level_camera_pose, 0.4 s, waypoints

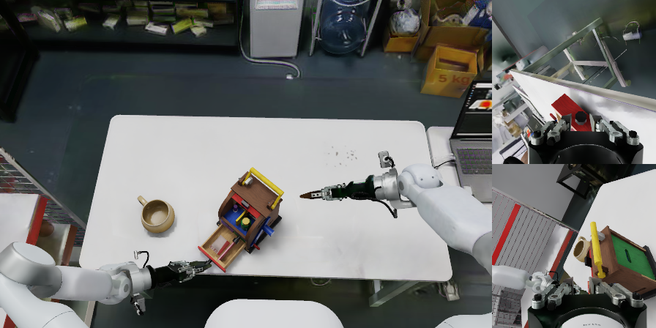R 142 1053 447, -92 40 6, 38 82 43, 24. L -149 1304 321, 85 42 32, -53 71 47, 29. Camera 1338, -2 89 46, 100 2 0
R536763362408540506538582543024 L463826330585542532447571547029

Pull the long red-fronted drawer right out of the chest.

R536763362408540506538582543025 L464826331585542532447571547000
